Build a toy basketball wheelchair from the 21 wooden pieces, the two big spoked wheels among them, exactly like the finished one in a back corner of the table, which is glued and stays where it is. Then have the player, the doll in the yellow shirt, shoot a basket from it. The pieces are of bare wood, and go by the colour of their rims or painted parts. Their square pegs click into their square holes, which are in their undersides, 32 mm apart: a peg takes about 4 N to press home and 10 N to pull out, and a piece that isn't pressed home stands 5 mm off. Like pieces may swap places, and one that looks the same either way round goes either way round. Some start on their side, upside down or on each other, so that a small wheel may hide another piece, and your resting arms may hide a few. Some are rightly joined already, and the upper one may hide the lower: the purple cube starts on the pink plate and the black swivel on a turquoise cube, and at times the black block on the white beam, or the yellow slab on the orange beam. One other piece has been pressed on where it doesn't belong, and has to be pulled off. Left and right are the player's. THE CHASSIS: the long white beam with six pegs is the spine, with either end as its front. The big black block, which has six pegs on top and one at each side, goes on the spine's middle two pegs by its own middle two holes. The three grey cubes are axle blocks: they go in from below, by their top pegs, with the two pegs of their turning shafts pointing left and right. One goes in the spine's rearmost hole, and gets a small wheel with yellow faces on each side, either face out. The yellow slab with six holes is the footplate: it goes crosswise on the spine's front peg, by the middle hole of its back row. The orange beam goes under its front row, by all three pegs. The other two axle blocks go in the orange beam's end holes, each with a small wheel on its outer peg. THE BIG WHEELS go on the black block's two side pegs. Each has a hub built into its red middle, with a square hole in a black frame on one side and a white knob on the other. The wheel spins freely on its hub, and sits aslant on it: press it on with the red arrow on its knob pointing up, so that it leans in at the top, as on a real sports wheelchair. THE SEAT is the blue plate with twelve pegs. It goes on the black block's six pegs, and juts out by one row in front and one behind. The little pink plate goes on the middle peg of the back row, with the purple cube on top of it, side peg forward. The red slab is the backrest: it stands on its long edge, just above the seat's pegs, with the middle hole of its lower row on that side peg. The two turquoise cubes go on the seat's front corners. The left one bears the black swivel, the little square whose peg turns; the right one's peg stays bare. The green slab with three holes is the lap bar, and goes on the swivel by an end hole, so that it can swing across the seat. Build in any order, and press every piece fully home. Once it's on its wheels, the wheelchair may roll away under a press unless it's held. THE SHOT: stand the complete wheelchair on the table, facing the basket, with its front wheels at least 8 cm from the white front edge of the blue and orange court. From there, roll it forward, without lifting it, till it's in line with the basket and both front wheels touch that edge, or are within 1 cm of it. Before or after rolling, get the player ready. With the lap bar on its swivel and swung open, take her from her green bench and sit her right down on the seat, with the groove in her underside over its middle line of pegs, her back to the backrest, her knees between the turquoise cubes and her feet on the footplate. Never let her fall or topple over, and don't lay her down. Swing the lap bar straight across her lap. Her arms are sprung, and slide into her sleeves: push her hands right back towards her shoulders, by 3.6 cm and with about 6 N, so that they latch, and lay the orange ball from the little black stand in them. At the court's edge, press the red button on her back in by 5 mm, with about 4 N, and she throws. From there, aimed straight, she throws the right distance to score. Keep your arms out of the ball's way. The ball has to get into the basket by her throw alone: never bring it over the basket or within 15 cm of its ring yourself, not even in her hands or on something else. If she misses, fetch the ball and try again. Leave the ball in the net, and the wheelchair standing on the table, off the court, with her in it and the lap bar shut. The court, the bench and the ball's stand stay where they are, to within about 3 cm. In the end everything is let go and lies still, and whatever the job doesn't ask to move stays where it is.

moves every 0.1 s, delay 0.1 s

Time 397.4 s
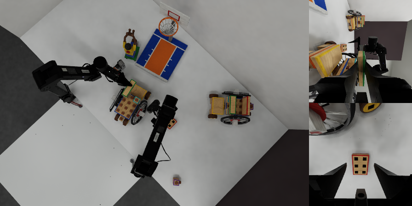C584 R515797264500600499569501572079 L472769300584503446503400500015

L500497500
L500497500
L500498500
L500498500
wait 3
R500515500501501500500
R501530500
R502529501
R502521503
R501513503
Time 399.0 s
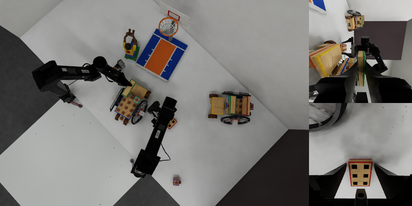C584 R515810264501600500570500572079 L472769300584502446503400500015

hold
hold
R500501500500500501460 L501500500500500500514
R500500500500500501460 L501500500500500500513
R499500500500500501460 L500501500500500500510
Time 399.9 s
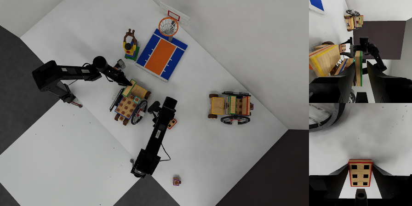C584 R515810264500600500570500571063 L472768300584501446502400500028

R499492501 L493503504
R499484502501500500490 L487503509
R491468513508504501490 L481499512
R484456524515508501490 L477496512501501501500
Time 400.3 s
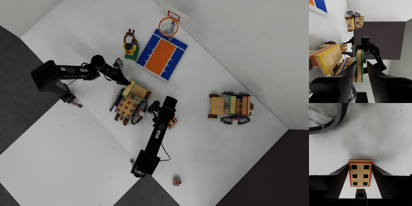C584 R514806265499600501570499571063 L469768303585502447502400500028

R474447533522512504490 L482487503504502502508
R469444536526514506490 L489479494506502503508
R465440534527514509490 L488473485508503504517
R464437531526513512490 L485471480509504504513
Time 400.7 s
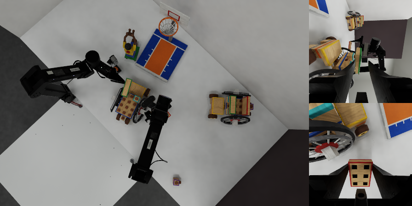C584 R502784278495594533580484557063 L462761302583508445506400494042

R463435523525510514490 L479472470513507500519
R462433518524509516490 L475480462515508499514
R461432512523507517490 L472483452524513489520
R460433508522505519490 L470482445531518480515
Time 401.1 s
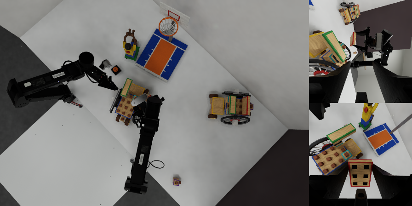C584 R489764284484580557588485546063 L454750290578514439499403476063

R455441501523503523490 L468479454534516471511
R451447497524501526490 L467475465534512465505
R448454488523497530490 L467473475532507461500
R448456482523494531490 L467473481530504460500
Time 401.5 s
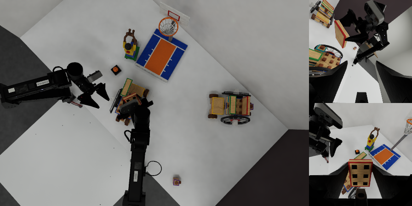C584 R470745282464554576590500543063 L441741273571513430457430443077

R449458471521489532490 L479480485523502468500
R452459463520486532490 L490486486516501477500
R460465458516485529490 L498495493508499489500
R467469457513485525490 L501498498503498495500
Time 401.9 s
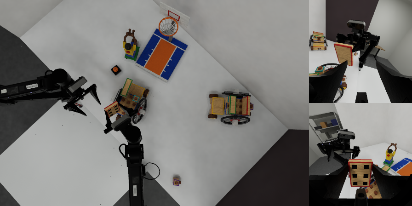C584 R448732267434512574574525562063 L433733266571504429433470432077

R482478473509491515490
R494485488505497508490
R501491498503501503490
R502493499502502502490
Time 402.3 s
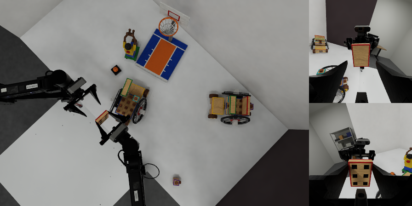C584 R443728260426499568564530570063 L433733266572503430434471431077

R502494500502502501490
R502494500502502501490
R503494500503502501490
R503494501503502501490
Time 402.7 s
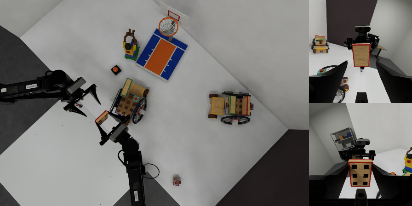C584 R443728260426498568564530571063 L433733266572503431434471430077

R502495501
R502497501
R501499500
hold
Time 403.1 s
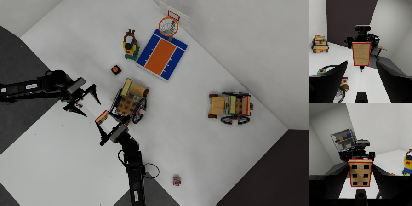C584 R443727260427496568565529570063 L433733266572503431434471430077

hold
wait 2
L506500494
L512500488
L516499487
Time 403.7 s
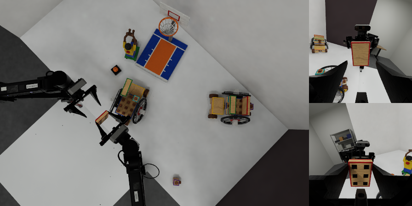C584 R443727260427496569565529570063 L435734263571504430434470431077

L517498488
L516496489
L515495489
L511495491
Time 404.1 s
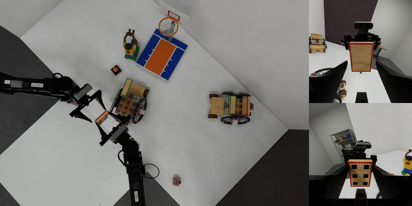C584 R443727260427496569565529570063 L440734259571505430434470431077

L508496494
L505496498
L503495500
L501495500
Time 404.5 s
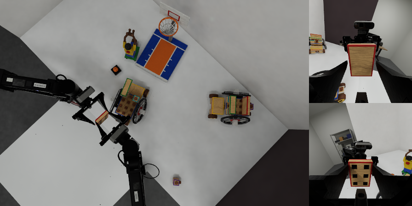C584 R443727260427496569565529570063 L442734257572505430435470431077

L501496500
L501497500
L501497500
L501497500
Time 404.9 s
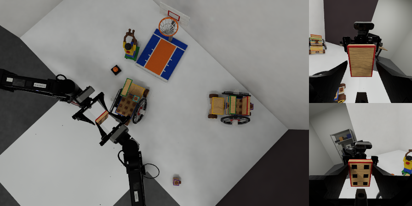C584 R443727260427496569565529570063 L443734257572504431434471430077

hold
hold
hold
hold
L500500500500500500460
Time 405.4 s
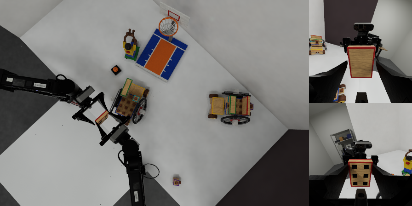C584 R443727260427496569565529570063 L443733257572504431434471430077

L500500500500500500460
L500500500500500500460
L500500500500500500460
L500500500500500500460
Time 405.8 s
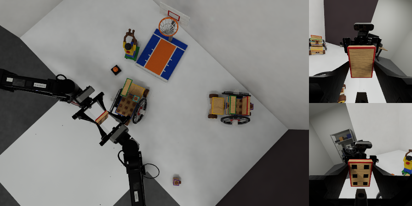C584 R443727260427496569565529570063 L443733257572504431434471430063

hold
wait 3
R500500500500500500516
R500500500500500500516
R500500500499500500512
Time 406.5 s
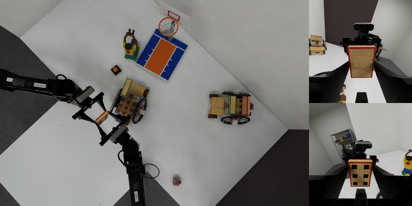C584 R443727260427496569565529570076 L443733257572504431434471430063

hold
hold
hold
hold
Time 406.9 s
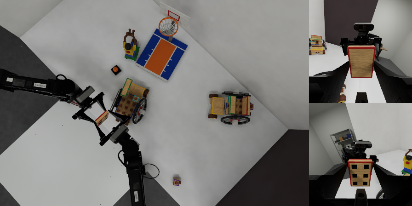C584 R443727260427497569565529570077 L443733257572504431434471430063

R506500495
R512500490
R519502482
R523506477498499500500
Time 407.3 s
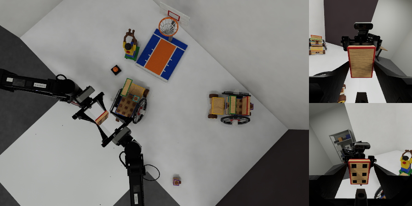C584 R448726257429496570566529569077 L443733257572504431434471430063

R529512487490505506500
R534517500483510511500
R544523512476518518491
R549525516473522523491
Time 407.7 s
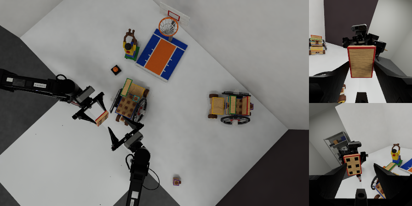C584 R463731256440501580571548552073 L443733257572504431434471430063

R552527514473525526487
R555528512474527528491
R556528505476528529488
R557528501478529530492
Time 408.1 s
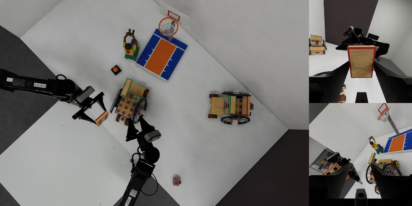C584 R484741260470515594558581506057 L443733257572504431434471430063

R555527494482530531491
R554526489485532531494
R552527483487533531500
R552529479488533532500
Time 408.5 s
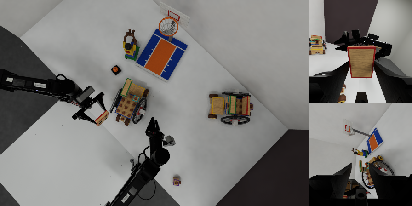C584 R505750257502530596517594471048 L443733257572504431434471430063

R549530474491534532500
R546529470493535531500
R541527465495536531500
R538528461497537531500
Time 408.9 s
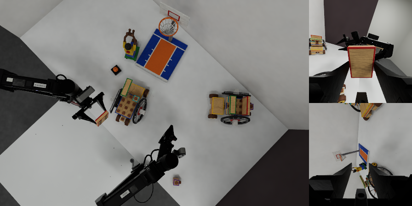C584 R523760245529545584464587466048 L443733257572504431434471430063

R534527457499538530500
R530527455500539529500
R524527453502540528500
R520526450503541527500
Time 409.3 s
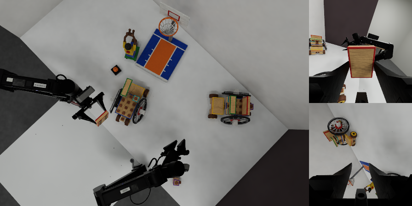C584 R536769229548560564424565495048 L443733257572504431434471430063

R514525448504541526500
R509525447505542526500
R503524447506543524500
R499522447507544523500
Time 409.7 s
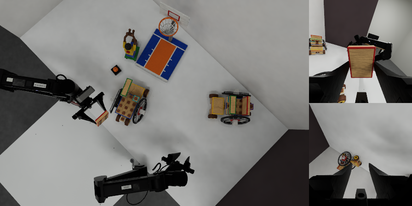C584 R541777209555574539418538543048 L443733257572504431434471430063

R492521448508545522500
R487521449508546521500
R482518452508547519500
R478518453508547519500
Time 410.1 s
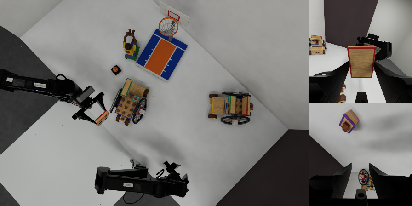C584 R538784189551585515452514586048 L443733257572504431434471430063

R474518458508546517500
R472517462508545516500
R479517475506533512500
R486518486504520508500
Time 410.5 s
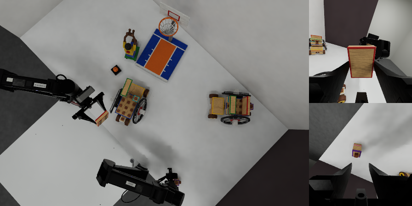C584 R530790174538592498502502600048 L443733257572504431434471430063

R492512494502510504500
R496506498501504502500
R497503500
R497503500
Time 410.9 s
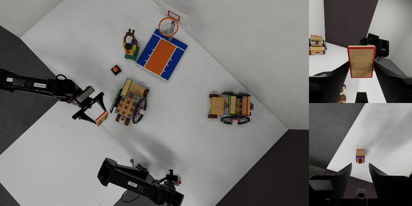C584 R529792173536593496510500600048 L443733257572504431434471430063

R497504501
R497503501
R497502501
R498502500
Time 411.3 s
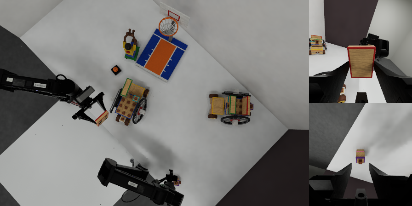C584 R529792173535594496510500599048 L443733257572504431434471430063

R498501500
hold
hold
hold
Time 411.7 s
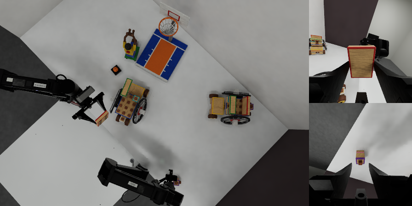C584 R528793173534594497510500599048 L443733257572504431434471430063

hold
R506514499
R511529499
R512527498
R511518497
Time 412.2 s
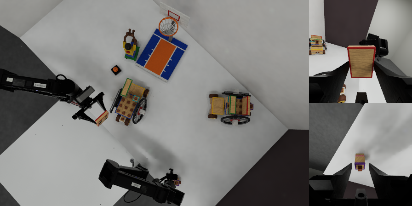C584 R530801173533594497510499600048 L443733257572504431434471430063

R509511498
R507508499
R504504499
R502501499
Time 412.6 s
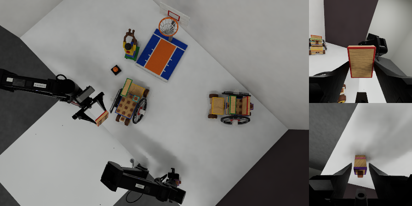C584 R532804172534594497510500600048 L443733257572504431434471430063

hold
hold
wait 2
R501500500500500500460
R501500500500500500460
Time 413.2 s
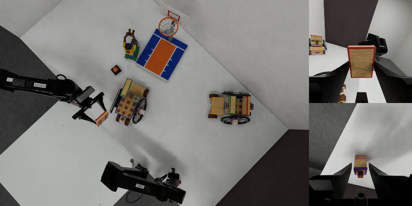C584 R532805172534594497510500599033 L443733257572504431434471430063

R501500500500500500467
R501500500500500500470
R501500500500500500470
R500500500500499500470
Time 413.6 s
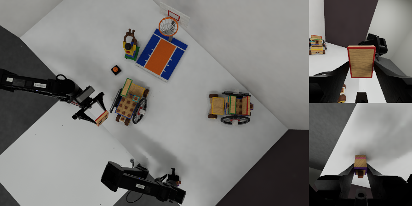C584 R533805172534594497510500599031 L443733257572504431434471430063

R501493501 L513501498497497509490
R501485502500498500490 L526501496493495517490
R504479516501486499490 L547509491489489529490
R506478530503474499490 L560517486486485537490
R507479546505462497490 L564528482486480540490
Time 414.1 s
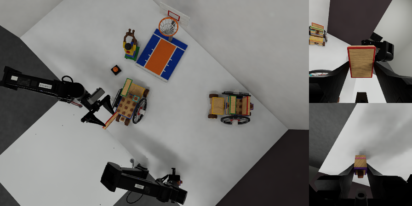C584 R535798177535594502495499600031 L459734252575519437456444430063

R506481555506455496490 L560535479487478539490
R501481559506451494490 L551538478490479532490
R497480559506451492490 L544539479493480527490
R491478558507451491490 L529527486496487516490
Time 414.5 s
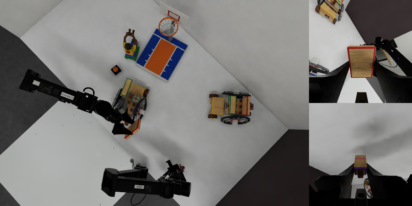C584 R536790198532590530439495579031 L481748243575546453503426433063

R487477557508452490490 L516516493498493508490
R481475556509453489490 L508506498500497502490
R476473554510453488490 L504503499
R471472551512454487490 L502502500
